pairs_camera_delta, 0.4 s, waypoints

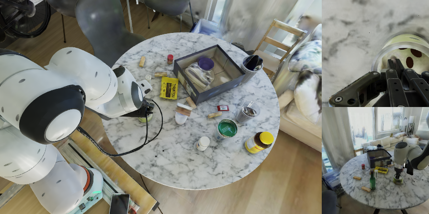R -74 32 992, 28 49 83, -94 -4 34, 8. Camera 933, 0 -45 -89

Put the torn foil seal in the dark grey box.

position x=-5 y=-80 z=-139 rotation rx=+0.8 ry=+2.2 rz=+5.1 grip=-8
